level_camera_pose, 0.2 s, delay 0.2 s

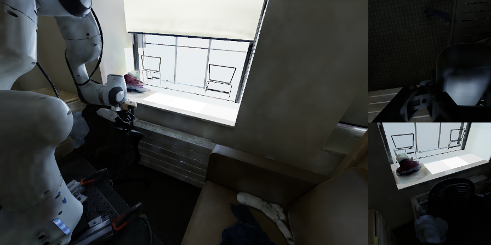R -328 523 756, 0 100 -2, -85 1 53, 49. Camera 498, 3 48 87, 100 -7 0
R418631439500600498415501553049

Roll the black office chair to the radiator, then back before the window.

R404631431500600500425500566010
